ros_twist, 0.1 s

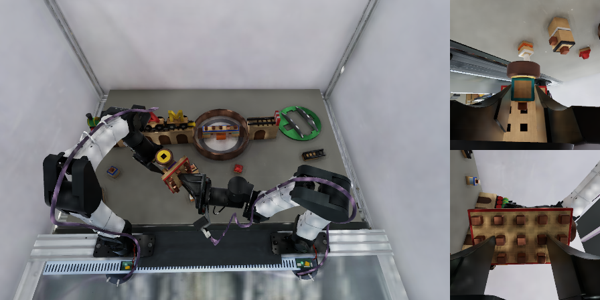R 150 90 198, 11 99 3, -18 -1 98, 78. L 228 165 145, -14 -38 -92, 77 -62 14, 32. Camera -184 -23 902, 54 -2 -84, -2 -100 2

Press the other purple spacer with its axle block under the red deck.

right_twist: {linear: {x: 0.000, y: 0.000, z: 0.000}, angular: {x: 0.00, y: 0.00, z: 0.00}}
right_gripper: {position: 0.037}
left_twist: {linear: {x: 0.000, y: 0.000, z: 0.000}, angular: {x: 0.00, y: 0.00, z: 0.00}}
left_gripper: {position: 0.000}
